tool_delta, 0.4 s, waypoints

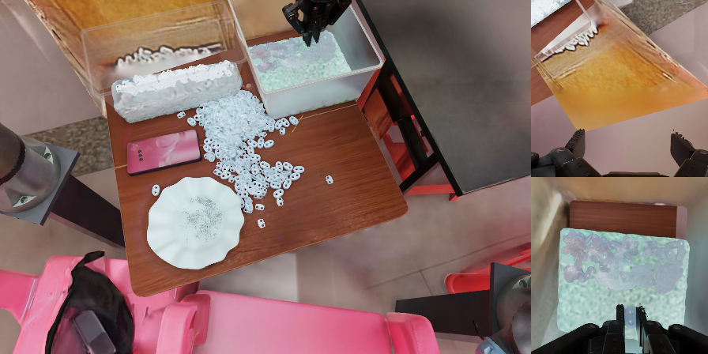R 98 552 531, 0 100 0, 94 0 34, 14. L -446 238 635, 11 89 45, -97 -1 25, 88. Camera 700, 0 93 37, 100 -1 0

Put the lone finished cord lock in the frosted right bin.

R504502579500500500486
